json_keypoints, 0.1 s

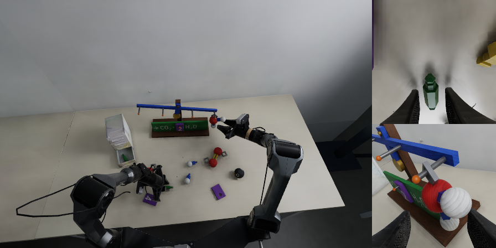R 466 -242 134, 63 74 -22, 67 -67 -32, 59. L 211 73 18, -3 -41 -91, 100 -8 1, 27. Camera -87 -25 983, 56 -3 -83, -9 -100 -3
{"right": {"points": [389.6, -330.6, 161.3, 438.9, -215.1, 146.8, 492.2, -268.2, 121.8]}, "left": {"points": [214.1, 122.4, 127.4, 234.3, 71.4, 18.1, 187.4, 75.2, 17.8]}}

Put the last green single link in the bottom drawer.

{"right": {"points": [389.7, -330.5, 161.4, 439.1, -215.1, 146.8, 492.3, -268.4, 121.6]}, "left": {"points": [213.8, 122.4, 127.1, 220.5, 72.5, 17.7, 200.6, 74.1, 17.6]}}
